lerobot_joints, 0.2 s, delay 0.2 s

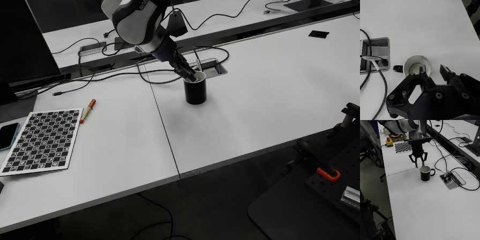R joints 15 52 4 -79 -28 101 -30, 607 91 125, -28 -52 -81, -88 47 1, 39. Camera 40 468 542, 66 -35 -67, -56 -82 -12
{"j1.pos": 14.8, "j2.pos": 52.0, "j3.pos": 4.4, "j4.pos": -79.1, "j5.pos": -27.9, "j6.pos": 101.3, "j7.pos": -30.1, "grip.pos": 45}

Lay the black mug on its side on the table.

{"j1.pos": 13.7, "j2.pos": 56.3, "j3.pos": 4.0, "j4.pos": -78.0, "j5.pos": -27.9, "j6.pos": 104.0, "j7.pos": -28.4, "grip.pos": 45}
